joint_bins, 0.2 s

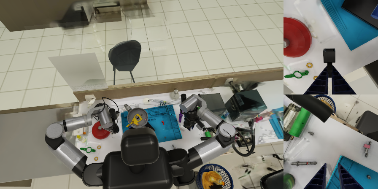R joints -58 -90 53 -106 -93 101 93, 250 -409 171, -37 -21 -91, -50 87 0, 24. L joints -101 72 -88 -123 99 73 46, 297 164 178, 2 -3 -100, -49 -87 1, 8. Camera -83 -35 1323, 50 -3 -86, -11 -99 -2

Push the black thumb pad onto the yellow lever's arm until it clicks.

128 128 128 128 128 128 128 61 129 122 142 127 131 138 147 0
